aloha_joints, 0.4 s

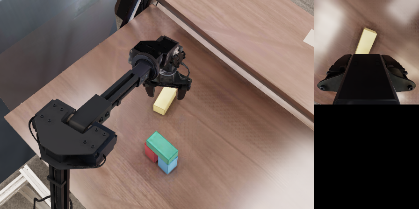R joints 17 17 5 0 67 -25, 342 99 77, 0 -1 -100, 66 -75 0, 50. Camera 52 -195 829, 30 34 -89, 74 -67 0
[0.289, 0.298, 0.079, -0.003, 1.174, -0.433, 0.98]

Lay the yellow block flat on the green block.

[0.309, 0.349, 0.066, -0.003, 1.138, -0.204, 1.00]
